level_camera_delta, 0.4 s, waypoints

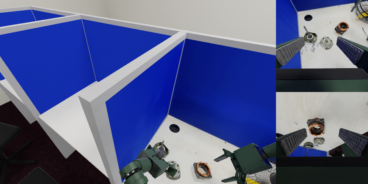R 415 728 263, -47 88 3, -7 0 -100, 85. L 140 658 295, 47 77 44, 69 0 -73, 85. Base. Head 0 39. Camera 845, 0 63 77, 100 -1 0

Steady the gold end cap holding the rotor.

R500500500 L500500500 B519492511
